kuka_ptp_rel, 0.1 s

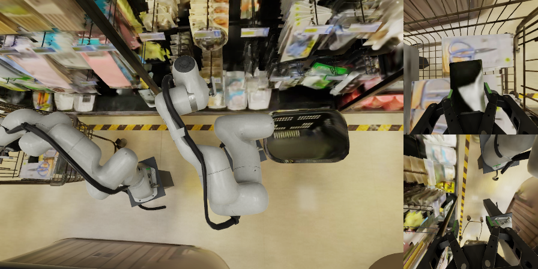R joints -18 -78 36 -155 42 83 95, 199 -116 684, 1 11 -99, -99 10 0, 75. L joints 29 62 36 -70 -15 110 -98, 354 894 382, -39 -3 -92, 32 94 -16, 76. Camera -191 -152 1687, 22 3 -98, -32 -94 -10

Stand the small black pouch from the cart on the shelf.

R: GRIP(75.3)
L: PTP_REL {A1 -0.12, A2 -0.63, A3 0.12, A4 -0.20, A5 0.15, A6 -0.36, A7 0.07}
L: GRIP(35.6)
